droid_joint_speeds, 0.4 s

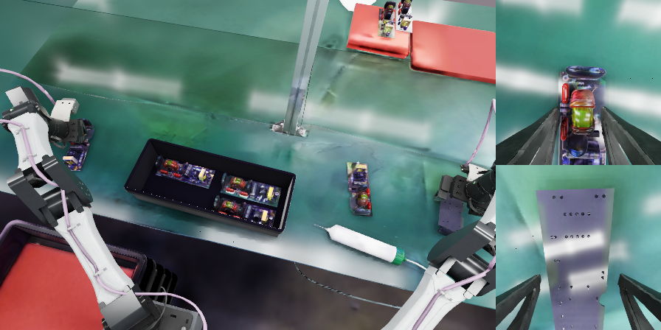R joints -29 157 153 -82 -1 -17, 458 -486 45, 5 -1 -100, -22 -97 0, 88. L joints 48 160 150 -57 15 34, 441 653 31, 44 10 -89, 20 -98 -1, 47. Camera 53 4 814, 45 11 -89, 23 -97 0

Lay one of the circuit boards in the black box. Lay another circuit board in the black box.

[0.00, -0.01, -0.01, 0.00, 0.00, 0.00, 0.01, 0.00, -0.02, -0.03, 0.01, 0.00, 0.00, 0.46]
